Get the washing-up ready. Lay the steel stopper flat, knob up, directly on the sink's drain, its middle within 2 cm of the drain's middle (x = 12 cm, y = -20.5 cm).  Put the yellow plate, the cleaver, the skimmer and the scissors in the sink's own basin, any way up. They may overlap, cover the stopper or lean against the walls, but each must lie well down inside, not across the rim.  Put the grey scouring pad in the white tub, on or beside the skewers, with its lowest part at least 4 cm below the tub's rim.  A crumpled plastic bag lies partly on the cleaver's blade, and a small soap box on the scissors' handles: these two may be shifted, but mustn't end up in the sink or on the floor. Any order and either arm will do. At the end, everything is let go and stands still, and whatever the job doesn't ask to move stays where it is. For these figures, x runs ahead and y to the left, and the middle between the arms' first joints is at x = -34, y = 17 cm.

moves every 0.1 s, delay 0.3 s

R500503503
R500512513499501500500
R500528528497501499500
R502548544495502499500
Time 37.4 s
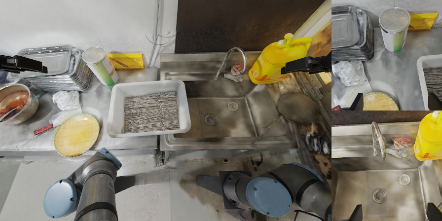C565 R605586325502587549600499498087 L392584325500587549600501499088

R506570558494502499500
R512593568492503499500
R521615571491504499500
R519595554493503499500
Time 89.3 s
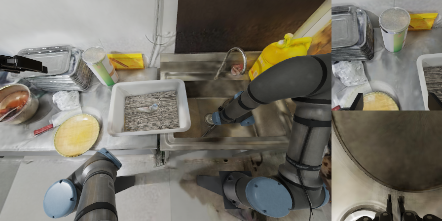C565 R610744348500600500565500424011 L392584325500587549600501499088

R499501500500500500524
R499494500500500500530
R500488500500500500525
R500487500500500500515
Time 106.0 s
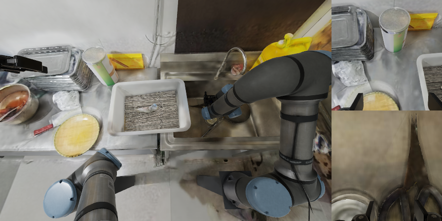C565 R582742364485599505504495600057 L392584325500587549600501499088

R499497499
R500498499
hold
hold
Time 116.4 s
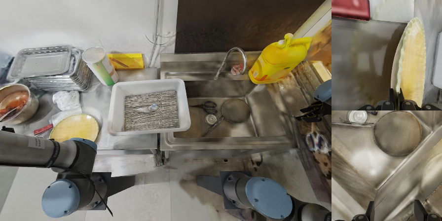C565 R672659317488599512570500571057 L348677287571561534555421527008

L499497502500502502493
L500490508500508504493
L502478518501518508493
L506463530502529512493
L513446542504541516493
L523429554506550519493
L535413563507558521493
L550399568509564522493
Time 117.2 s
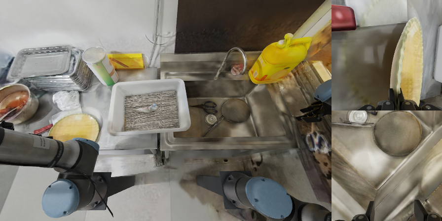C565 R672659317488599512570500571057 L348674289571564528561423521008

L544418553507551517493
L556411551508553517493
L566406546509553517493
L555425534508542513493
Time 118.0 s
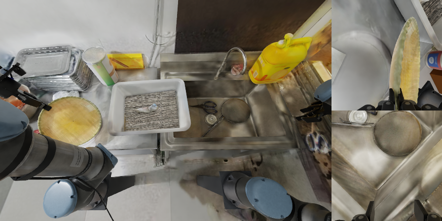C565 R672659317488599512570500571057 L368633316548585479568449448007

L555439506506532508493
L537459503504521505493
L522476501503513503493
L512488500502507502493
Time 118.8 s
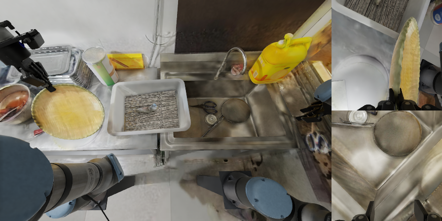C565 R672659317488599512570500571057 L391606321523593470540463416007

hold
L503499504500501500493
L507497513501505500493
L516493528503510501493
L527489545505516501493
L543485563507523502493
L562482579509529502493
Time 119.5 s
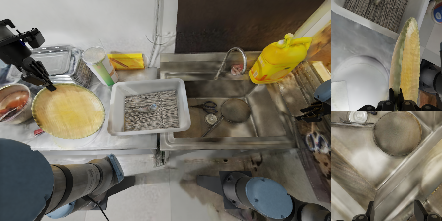C565 R672659317488599512570500571057 L392605322522593471538464415007

L586480591511535502493
L573485573509528501493
L594485577511532500493
L618485577512536500493
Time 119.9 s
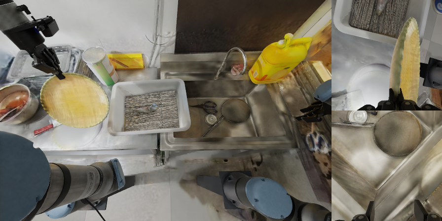C565 R672659317488599512570500571057 L401601335516595472524469408007

L599489561510529499493
L627489561511534499493
L598493542508525499493
L629493541510531498493
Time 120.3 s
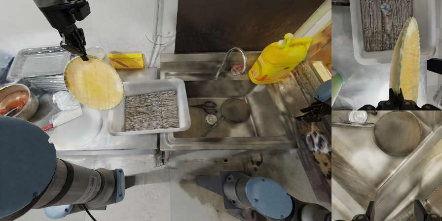C565 R672659317488599512570500571057 L423597354508597478498478403007

L601496528507523498493
L635496525509530497493
L606498516507523498493
L640498509509529497493
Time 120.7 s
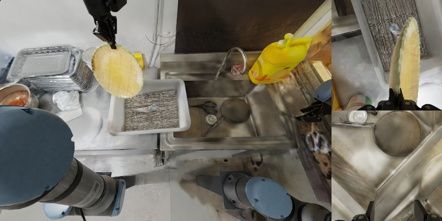C565 R672659317488599512570500571057 L450595366504599484474486405007

L609499504507522498493
L641500493508528497493
L609501491506522497493
L636502478507527496493
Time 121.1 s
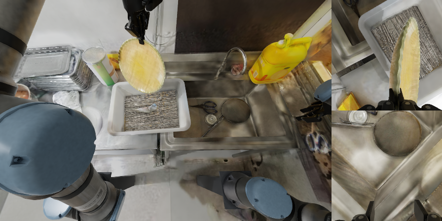C565 R672659317488599512570500571057 L475594370503599489456492411007

L604503480506521497493
L628504466507525496493
L597504472505519497493
L615505459506522496493
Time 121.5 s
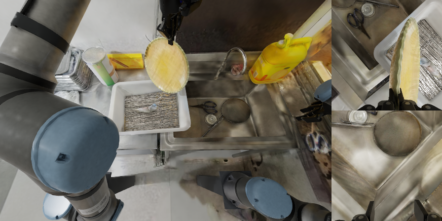C565 R672659317488599512570500571057 L508593368504600495436499423007

L621506448506524495493
L598506456505519496493
L596506450505519496493
L583506453504517496493
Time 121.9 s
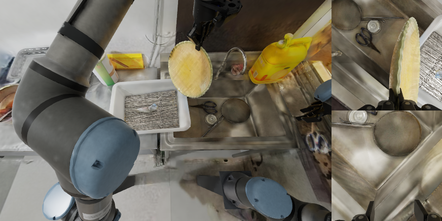C565 R672659317488599512570500571057 L532594362506600499425504434007

L567505460503514497493
L547504471502510498493
L529504482501506499493
L516503491500503499493
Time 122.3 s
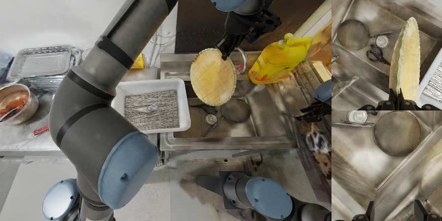C565 R672659317488599512570500571057 L558595349510599502414510450007

L508503496
L505502499
L503502500
L502502500
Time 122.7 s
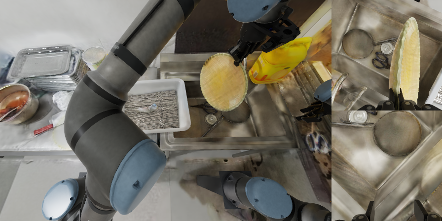C565 R672659317488599512570500571057 L567595343512599503411512455007

L502503500
L501503500
L501503500
L501503500
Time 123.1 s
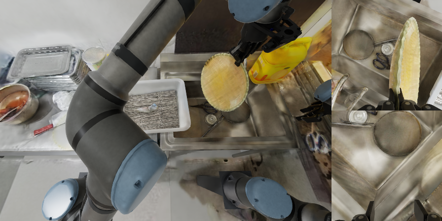C565 R672659317488599512570500571057 L568595343512599503411512456007

L501503500
L501502500
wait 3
L506527502500503504493
L515595504499512515493
L521688500497523530493
L518675499497522528493
L512639497498518522493
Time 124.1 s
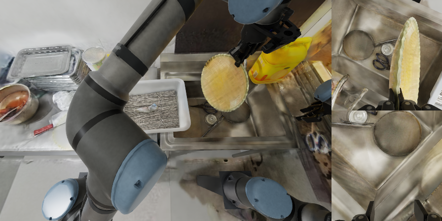C565 R672659317488599512570500571057 L568596343512599503411512456007

L504684483496525530493
L500643484497520523493
L499614486498516519493
L488659472496523527493
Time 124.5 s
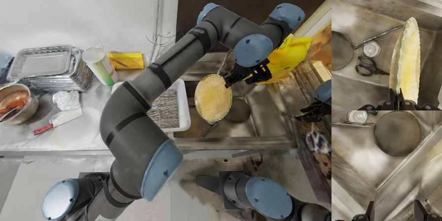C565 R672659317488599512570500571057 L573632343492600501405493470007

L488625476497519521493
L489600480497515517493
L479624470496520521493
L476617470496519521493
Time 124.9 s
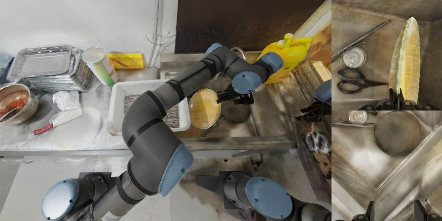C565 R672659317488599512570500571057 L573669339471596501405472488007

L479596475497516517493
L484567482498511512493
L490538490499506507493
L495519495499503504493
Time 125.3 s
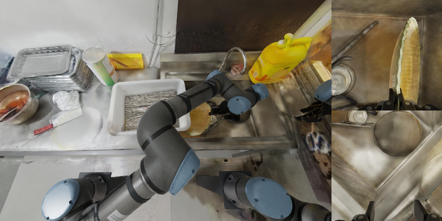C565 R672659317488599512570500571057 L569698333456590504410456504007

L497509498
L499505499
L499502500
hold
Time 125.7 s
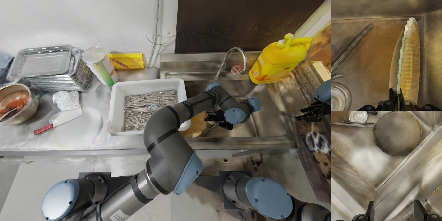C565 R672659317488599512570500571057 L566710329450586506414450510007

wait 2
L501506500
L503512500
L504517500
L504516500
L505518499
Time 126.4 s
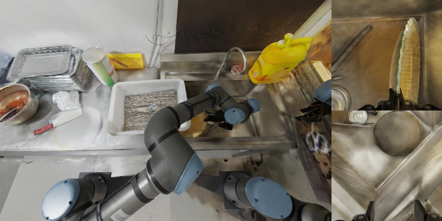C565 R672659317488599512570500571057 L566711329449586506415449511007

L506520499
L506522499
L505518499
L506519499500500498492
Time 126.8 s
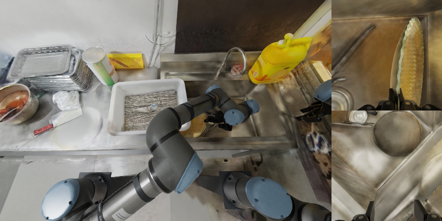C565 R672659317488599512570500571057 L567715329449586506415449511008

L507520499
L508522499500500496492
L506519499500500497491
L507520499499500496490
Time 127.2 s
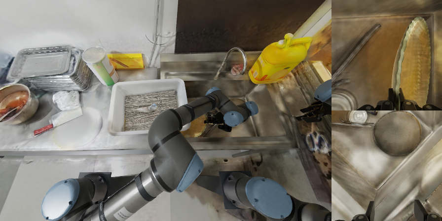C565 R672659317488599512570500571057 L568719329449586507415449511009

L507521498499500496490
L507523498499500496490
L506519498499500496490
L506520498499500496490
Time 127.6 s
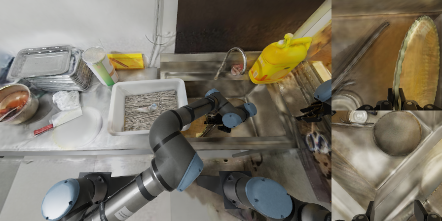C565 R672659317488599512570500571057 L570723329452587507413451511011

L506519499499500496490
L506519499499499496490
L506519499499499496490
L505515499
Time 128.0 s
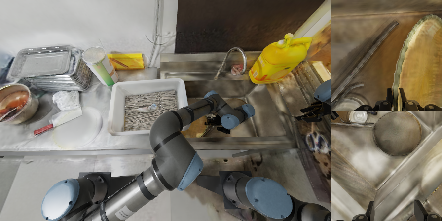C565 R672659317488599512570500571057 L572728328455589506412454512014

L503513499
L501510500
L500508500500500500514
L499506500500500500509
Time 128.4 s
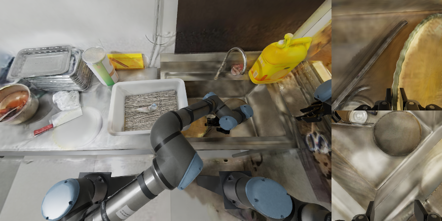C565 R672659317488599512570500571057 L573732328457590506410457512015

L499504500500500500521
L500502501500500500521
L502495500500500500523
L505490500500500500518
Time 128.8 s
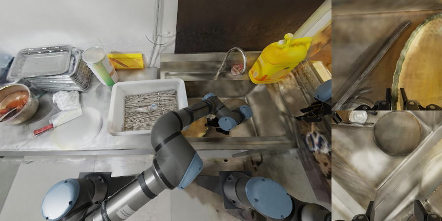C565 R672659317488599512570500571057 L573733328458591505410458512018

L506487500500500500509
L508483499500500500514
L509480499500500500508
L509480499500500500507
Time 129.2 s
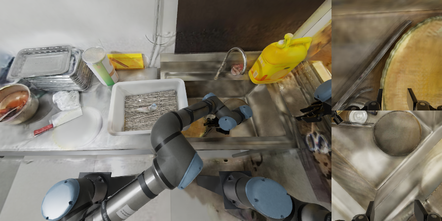C565 R672659317488599512570500571057 L574733328458591505410458512040

L508484499500500500507
L506488500
L504492500
L502495500
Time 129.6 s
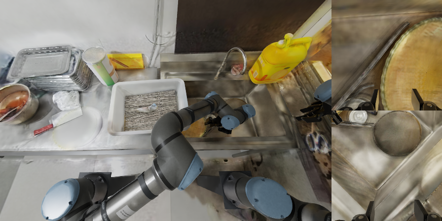C565 R672659317488599512570500571057 L575730328458590505410457512049

L501498500
L501498500
hold
hold
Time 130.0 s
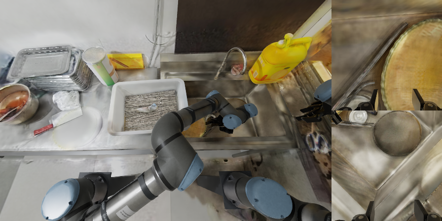C565 R672659317488599512570500571057 L576727328457590506411457512051

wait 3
L500495501500499499500
L497485505500497498500
L492469512499494496500
L485449520499491494500
L476428527498487492500
L467408532498484489500
L457391534497480487500
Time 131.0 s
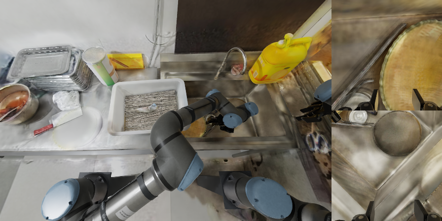C565 R672659317488599512570500571057 L576724328459591504410459511051

L446377533497478485500
L455402525498482488500
L446395520498481487500
L437388515498479486500
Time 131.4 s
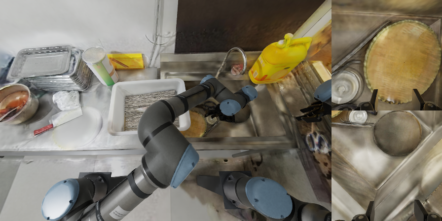C565 R672659317488599512570500571057 L569703336466594498406466500051

L448411510498483488500
L437400505498480486500
L428395497498478485500
L441416496499482488500
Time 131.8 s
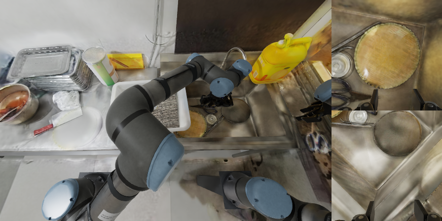C565 R672659317488599512570500571057 L557677341478597491404477484051

L432409488499480486500
L426407479499479484500
L418403469499477482500
L434424473499481485500
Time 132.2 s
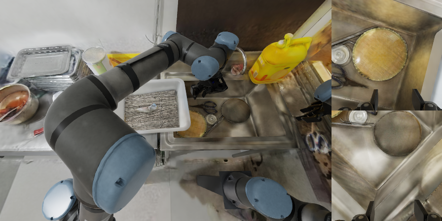C565 R672659317488599512570500571057 L542653342491599487406488469051

L434428466500481485500
L436435460500481485500
L435437453501480484500
L437443448501480484500
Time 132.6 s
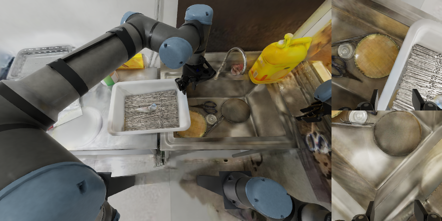C565 R672659317488599512570500571057 L524631336507599486412499453051

L443451447501481484500
L451461449501483486500
L460471455501485488500
L469480463501488490500
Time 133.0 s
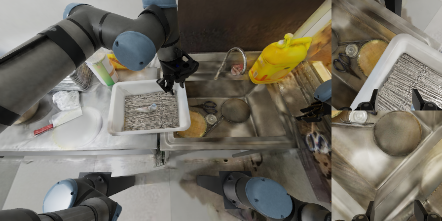C565 R672659317488599512570500571057 L511617327520597488420509441051

L478487473501491493500
L486493483500494495500
L492497491500497497500
L496499496
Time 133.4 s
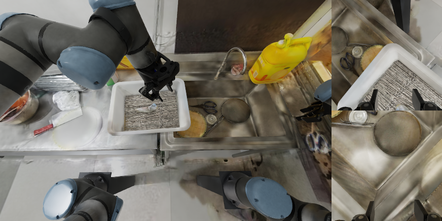C565 R672659317488599512570500571057 L499607315533594493431519430051

L498500498
hold
hold
hold
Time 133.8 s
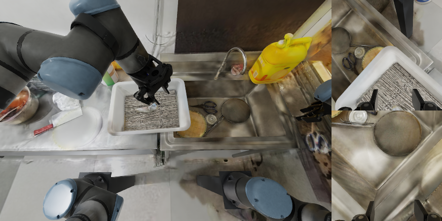C565 R672659317488599512570500571057 L497605312536593494434521428051

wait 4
L497502504500499501500
L489506513500497501500
L476513528500494501500
L459521545499490502500
L440530562498486502500
L418539574497481503500
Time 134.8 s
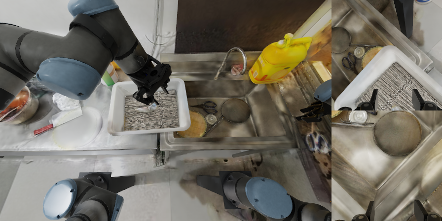C565 R672659317488599512570500571057 L496606312536593494435521427051

L395547582497477503500
L413539565497482502500
L395544565497479502500
L376550561496477502500
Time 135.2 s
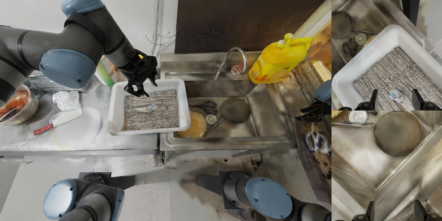C565 R672659317488599512570500571057 L482612326535594497443519420051

L398541547497481502500
L375548544496478502500
L406536530497484501500
L381544526496480501500
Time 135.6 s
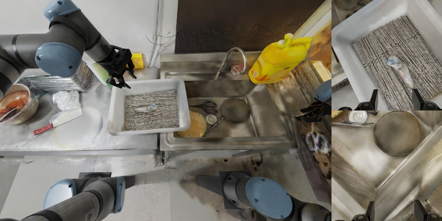C565 R672659317488599512570500571057 L461621340534594500456516412051

L357553518496476501500
L380544511496480501500
L360552500496476500500
L397538496497482500500
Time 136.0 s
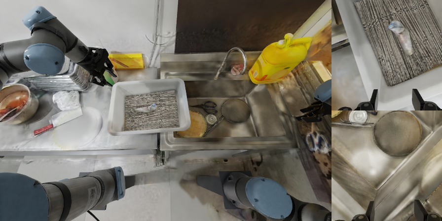C565 R672659317488599512570500571057 L431633351532595503473513405051

L378546484496479500500
L363553469496476499500
L387544471496480499500
L376549457496477498500
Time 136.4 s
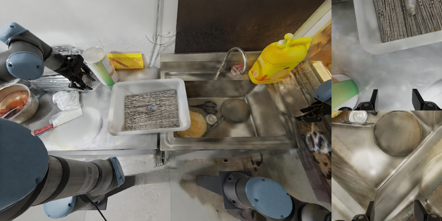C565 R672659317488599512570500571057 L400644353531595506491510401051

L411536465497483499500
L402541452497481498500
L397545439497479498500
L417537448497483498500
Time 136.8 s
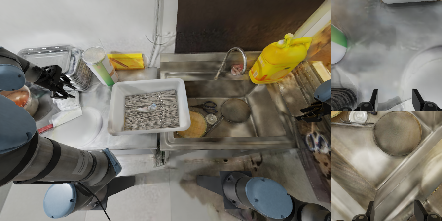C565 R672659317488599512570500571057 L370655346531595509509506401051

L415539438497482498500
L421539433497482498500
L424539428498481497500
L432537429498482497500
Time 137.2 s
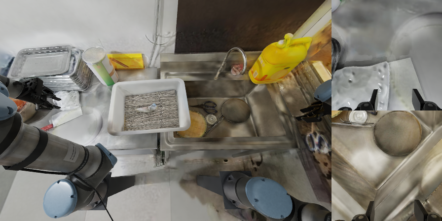C565 R672659317488599512570500571057 L347665334530595511525504403051

L445532437498485498500
L461524452499489498500
L475516468499493499500
L486509482500496499500
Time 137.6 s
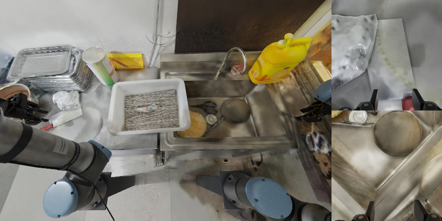C565 R672659317488599512570500571057 L329674318530594514539501408051

L493505491
L496503496
L498502498
hold
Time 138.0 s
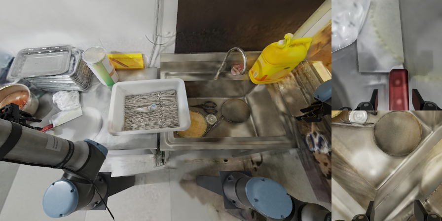C565 R672659317488599512570500571057 L322678310530594516546500411051

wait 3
L502506500
L504511499500501500500
L507516498
L508519498500502500500
L508519499
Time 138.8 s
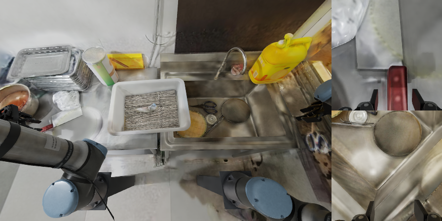C565 R672659317488599512570500571057 L321679308531594516546500411051

L507518500
L506517501
L506516502
L505512502499501500460
